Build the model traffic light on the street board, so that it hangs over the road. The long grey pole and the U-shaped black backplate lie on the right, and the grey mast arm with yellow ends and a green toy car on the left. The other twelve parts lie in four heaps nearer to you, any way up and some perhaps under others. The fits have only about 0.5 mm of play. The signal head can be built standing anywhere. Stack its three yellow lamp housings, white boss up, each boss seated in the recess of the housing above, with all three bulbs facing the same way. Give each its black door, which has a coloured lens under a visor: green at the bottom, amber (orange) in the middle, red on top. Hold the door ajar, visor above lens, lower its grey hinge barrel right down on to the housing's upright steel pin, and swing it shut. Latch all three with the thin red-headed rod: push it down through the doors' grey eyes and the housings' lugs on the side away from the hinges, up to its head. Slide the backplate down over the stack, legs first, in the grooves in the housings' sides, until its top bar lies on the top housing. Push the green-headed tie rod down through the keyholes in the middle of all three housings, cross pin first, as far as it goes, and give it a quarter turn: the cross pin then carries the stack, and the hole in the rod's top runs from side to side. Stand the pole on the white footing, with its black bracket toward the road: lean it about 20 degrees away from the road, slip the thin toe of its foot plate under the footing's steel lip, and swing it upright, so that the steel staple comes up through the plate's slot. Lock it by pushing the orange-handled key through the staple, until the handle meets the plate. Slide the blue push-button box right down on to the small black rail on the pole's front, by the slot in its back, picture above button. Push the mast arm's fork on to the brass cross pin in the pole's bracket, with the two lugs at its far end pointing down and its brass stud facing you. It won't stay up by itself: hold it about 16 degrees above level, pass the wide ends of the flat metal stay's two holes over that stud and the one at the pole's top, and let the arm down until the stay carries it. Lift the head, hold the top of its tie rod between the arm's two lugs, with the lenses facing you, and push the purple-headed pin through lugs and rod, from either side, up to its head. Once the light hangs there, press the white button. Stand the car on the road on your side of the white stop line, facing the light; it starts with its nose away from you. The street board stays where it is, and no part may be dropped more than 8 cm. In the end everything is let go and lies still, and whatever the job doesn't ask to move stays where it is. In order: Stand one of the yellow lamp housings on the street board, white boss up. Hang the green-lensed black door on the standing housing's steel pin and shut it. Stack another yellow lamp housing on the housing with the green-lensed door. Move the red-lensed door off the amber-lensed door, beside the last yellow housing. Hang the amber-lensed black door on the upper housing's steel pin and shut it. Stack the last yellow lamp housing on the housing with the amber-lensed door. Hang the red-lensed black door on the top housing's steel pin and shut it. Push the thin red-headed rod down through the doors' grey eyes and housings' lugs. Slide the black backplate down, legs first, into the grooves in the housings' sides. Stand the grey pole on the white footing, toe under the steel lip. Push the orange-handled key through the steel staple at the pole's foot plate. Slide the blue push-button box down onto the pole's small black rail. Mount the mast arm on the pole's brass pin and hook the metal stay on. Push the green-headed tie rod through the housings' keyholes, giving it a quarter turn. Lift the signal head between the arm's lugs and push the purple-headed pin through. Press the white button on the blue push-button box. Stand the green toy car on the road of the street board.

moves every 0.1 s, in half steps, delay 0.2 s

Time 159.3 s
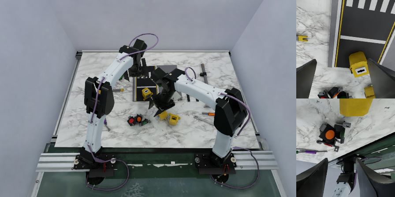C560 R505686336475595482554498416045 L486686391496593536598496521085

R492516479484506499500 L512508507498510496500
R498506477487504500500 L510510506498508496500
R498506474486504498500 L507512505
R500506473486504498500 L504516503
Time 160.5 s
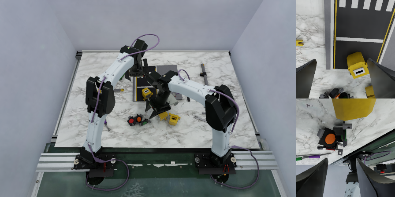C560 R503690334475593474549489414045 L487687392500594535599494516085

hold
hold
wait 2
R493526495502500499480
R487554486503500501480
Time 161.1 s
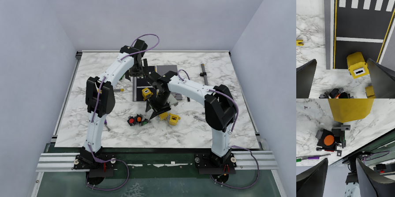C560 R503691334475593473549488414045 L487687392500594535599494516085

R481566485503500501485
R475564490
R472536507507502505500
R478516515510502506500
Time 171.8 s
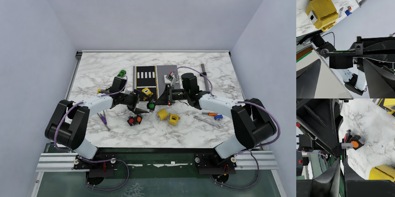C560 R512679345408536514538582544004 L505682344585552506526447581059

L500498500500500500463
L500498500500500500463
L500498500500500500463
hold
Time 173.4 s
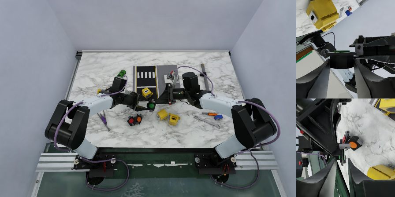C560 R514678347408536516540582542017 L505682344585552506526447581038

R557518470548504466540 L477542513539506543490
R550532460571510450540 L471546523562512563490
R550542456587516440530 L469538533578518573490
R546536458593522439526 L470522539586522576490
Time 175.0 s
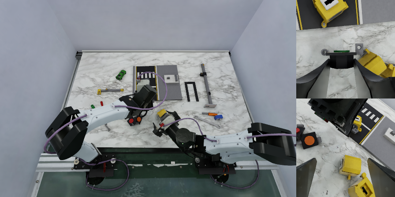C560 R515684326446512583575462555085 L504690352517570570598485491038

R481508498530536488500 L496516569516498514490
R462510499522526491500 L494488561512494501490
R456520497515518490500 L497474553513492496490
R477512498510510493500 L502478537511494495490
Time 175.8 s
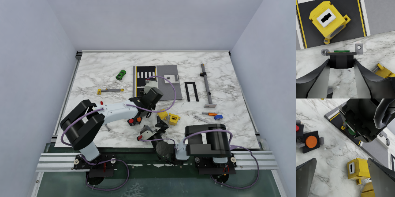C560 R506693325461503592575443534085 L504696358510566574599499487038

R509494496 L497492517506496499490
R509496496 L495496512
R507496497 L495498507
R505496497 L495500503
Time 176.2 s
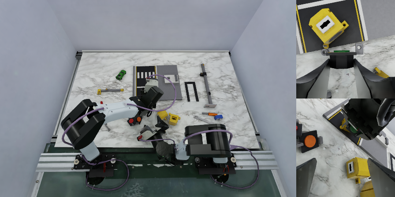C560 R506693325462503592575442533085 L505695361511564576599498488038

R506496499 L496502497
R506498499 L496504497
R506500499 L498504496
R504504500 L498504496
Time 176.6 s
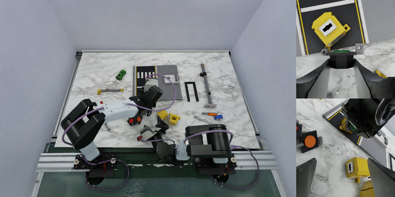C560 R506692325462503593575443532085 L504695362510563577599498489038

L498504496
L498504496
L498504496
L498504496
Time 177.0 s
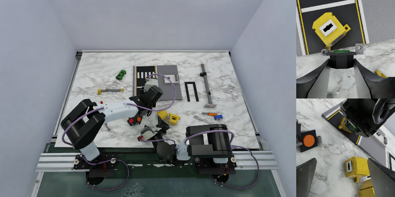C560 R507692325462503593575442532085 L504695362510563577599498489038

L498504496
L498506501
L497508508
L495508513
L497506512
L501500511
L507496505
L509496505
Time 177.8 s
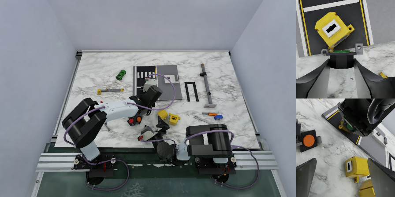C560 R507692325462503593575442532085 L503696363508564576599500490038

L508496503
L508496503
L508496503
L505498502
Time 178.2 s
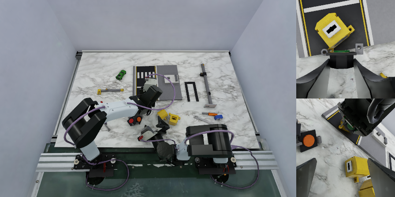C560 R507692325462503593575442532085 L503696363508564577599500490038

L505498502
L504498503
L503498501
hold
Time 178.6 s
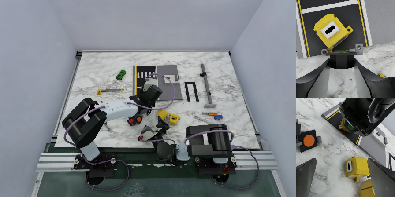C560 R507692325462503593575442532085 L504696363509564576599499489038

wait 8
L501500502
L504502503
L504506503
L503510501
L500514500
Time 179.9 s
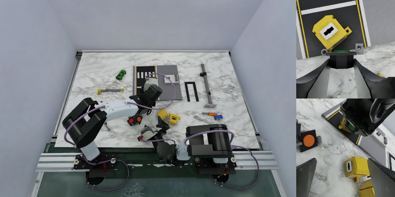C560 R507692325462503593575442532085 L504696363510564576599499488038

L499514498
L497512499
L496510497
L496512495
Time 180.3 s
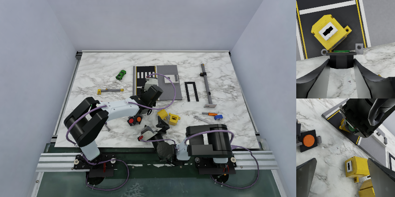C560 R507692325462503593575442532085 L505697364510564577599498488038

L493512495
L492514493
L492514493
L492514493
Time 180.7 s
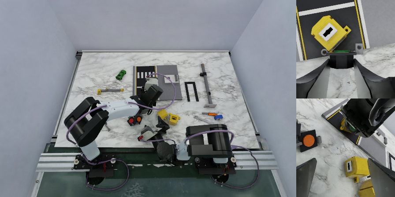C560 R507692325462503593575442532085 L505696364510563577599498488038

L492512493
L492512493
L492512493
L492512493
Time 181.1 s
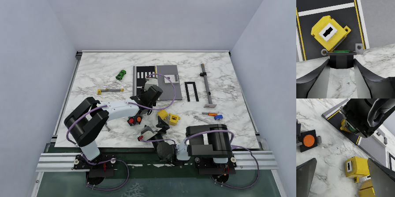C560 R507692325462503593575442532085 L505697364511562577599497489038

L491510491495500504490
L491510491495500504490
L496500495496500502490
L500490500500500500490
L500486500
L499482498
L499484498
L500484500
L500482500
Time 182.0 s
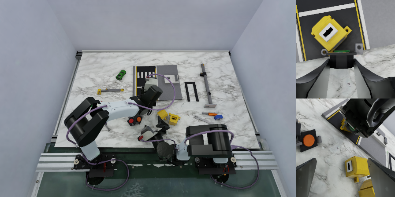C560 R507692325462503593575442532085 L505697364510562578599498489038

L500482500
L500482500
L503482501
L506482504
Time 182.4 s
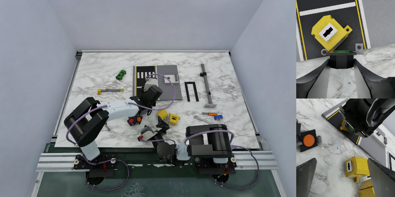C560 R507692325462503593575442532085 L504697364510563577599499489038

L508482507
L511480508504500494490
L512480510504500494490
L511482508504500494490
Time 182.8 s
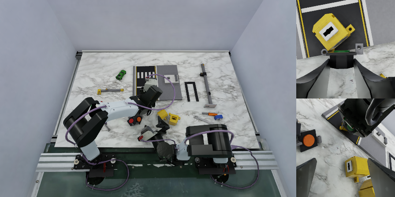C560 R507692325462503593575442532085 L504697363509564576599500489038

L508486507504500494490
L508490507505500496490
L505490506505500496490
L505492506
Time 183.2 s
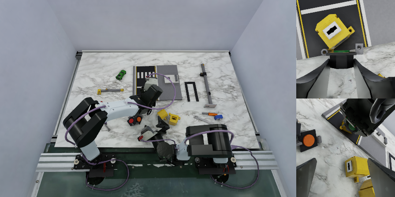C560 R507692325462503593575442532085 L504696363510564576599499488038

L505494506
L504494505
L502498504
hold
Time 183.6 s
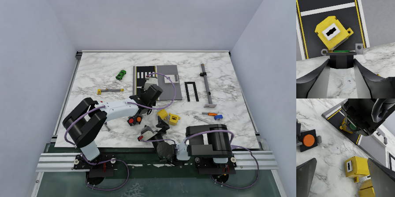C560 R507692325462503593575442532085 L505695364511563577599498488038

hold
hold
hold
hold
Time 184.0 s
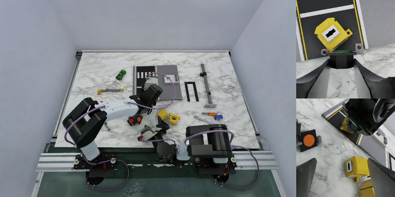C560 R507692325462503593575442532085 L505695364511562578599497488038

L500506496
L505508491
L505510488
L504510489
L502510490
L500510491
L500510491
L500510491
L500510491
L500510491
L500510491
L499512494
L497510495
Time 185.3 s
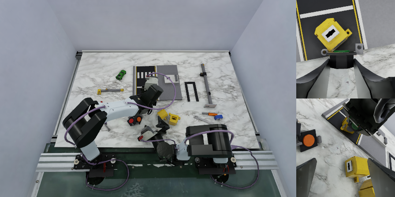C560 R507692325462503593575442532085 L506694364511562578599497488038

L496508497
L497508499
L497506499
L497506499
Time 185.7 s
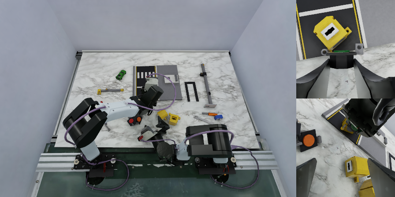C560 R507692325462503593575442532085 L506695364511562578599497489038

L497506499
L500506500
L498506501
L500504500
L500504500
L500504500
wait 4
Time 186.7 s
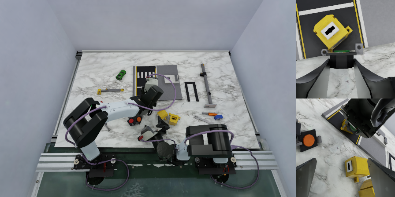C560 R507692325462503593575442532085 L505696363510562578599497489038

hold
hold
L504498500
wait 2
L503498501
L503496501
L503496501
L503496501
L503496501
L503496501
L504496503
L504496503
L502498504
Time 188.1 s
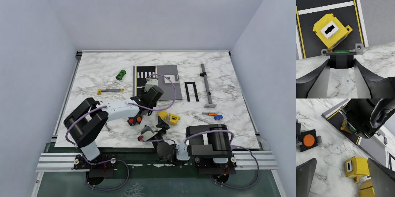C560 R507692325462503593575442532085 L506696363510563577599498489038

L500500500
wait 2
L501502502
L504504503
L504506503
L504508503
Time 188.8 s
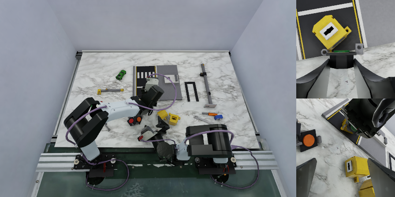C560 R507692325462503593575442532085 L506696364510562577599498489038

L503508501
L501508502
L501506502
L501504502
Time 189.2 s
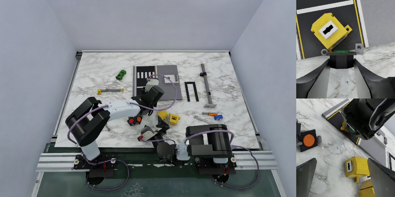C560 R507692325462503593575442532085 L506697364510563577599498489038

L500506500
L500506500
L500506500
L500506500
L499506498
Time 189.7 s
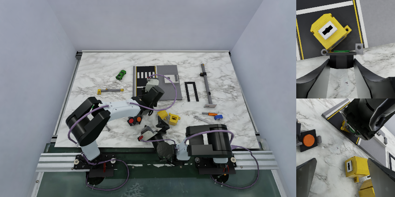C560 R507692325462503593575442532085 L506697364510563577599498489038

L496506497
L496506497
L496504497
hold
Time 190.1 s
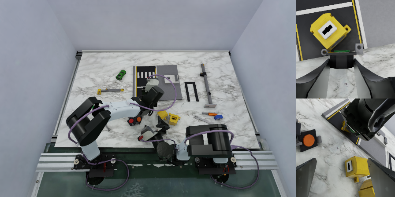C560 R507692325462503593575442532085 L506698364511562578599497489038

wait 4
L500508500
L501512502
L501512502
L499516503
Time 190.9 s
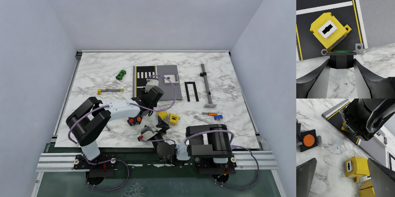C560 R507692325462503593575442532085 L506698364510562578599497489038

L500514504
L500512504
L501508506
L501502506
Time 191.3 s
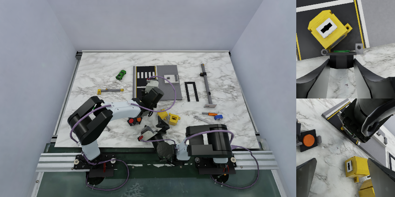C560 R507692325462503593575442532085 L506701364510563577599498489038

L501498506
L501498506
L501498506
L502498504
L502498504
L504498503
hold
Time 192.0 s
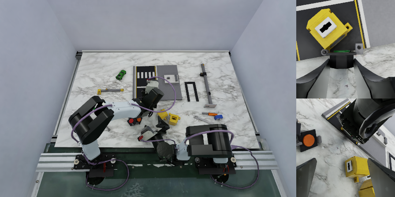C560 R507692325462503593575442532085 L506701364510562577599498489038

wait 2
L495500498498492501490
L489502496498484501490
L488502499499474503490
L487502500499466503490
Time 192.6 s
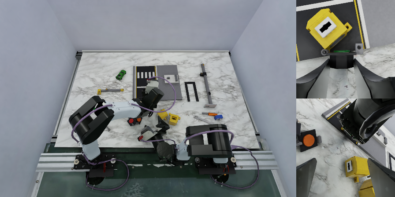C560 R507692325462503593575442532085 L506702364510562578599497490038

L489502501498462505490
L488502499497460504490
L488502497497460504490
L488502497497462504490
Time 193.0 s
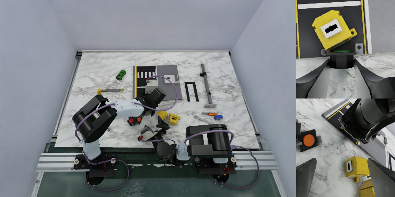C560 R507692325462503593575442532085 L506702366498562579600497504038

L488502495497464504490
L488502495498464505490
L488502495497466504490
L488500495498466505490
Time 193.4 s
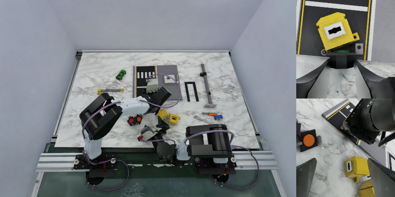C560 R507692325462503593575442532085 L506702367486562577598497520038

L486500494495468504490
L487500491496470506490
L484500490498470505490
L484500490498472505490
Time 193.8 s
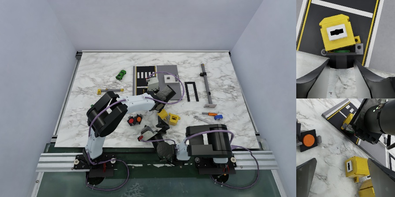C560 R507692325462503593575442532085 L506701368476563574594497533038

L486500489498472505490
L486500489496472506490
L486500489497474508490
L486500489497474508490
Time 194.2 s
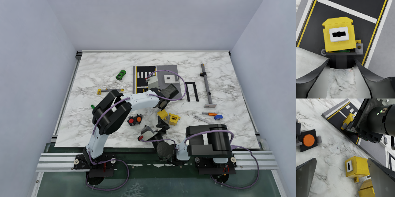C560 R507692325462503593575442532085 L506701369468563571590496544038

L484498490499476507490
L483498493498476505490
L488498495500482504490
L492498497500486504490
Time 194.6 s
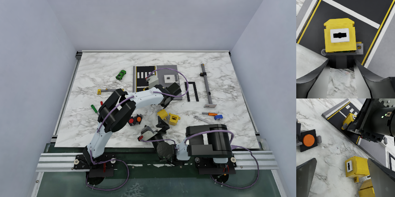C560 R507692325462503593575442532085 L506701370460563567584496553038

L492498497500490504490
L492498497500492504490
L491498495500494504490
L491498495500496504490
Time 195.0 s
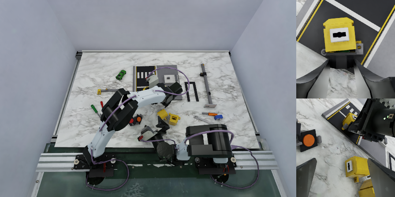C560 R507692325462503593575442532085 L507701371458563565582496557038

L491498495498496505490
L491498495498496505490
L491498495498496505490
L491498495
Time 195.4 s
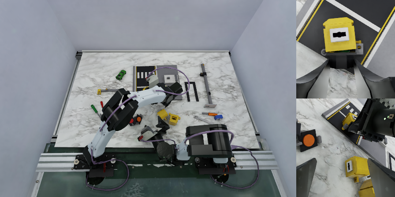C560 R507692325462503593575442532085 L507701371457563565581496558038

L494498496
L494498496
L494498496
L496498497
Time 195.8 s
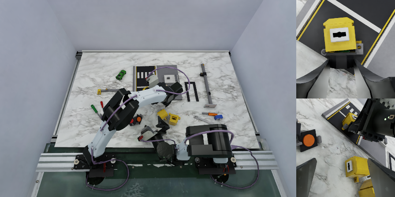C560 R507692325462503593575442532085 L506702371456563564580496559038

L497498499
hold
hold
hold
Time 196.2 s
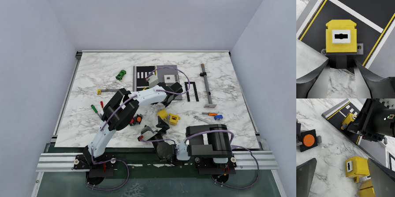C560 R507692325462503593575442532085 L506702370455563564580497559038

R528482493505504497500 L500498500500500500514
R555464489508508494500 L500496500500500500512
R601446480513510489500 L500494500500500500511
R630426475514512491500 L503492501
R649420481513516496500 L504490503
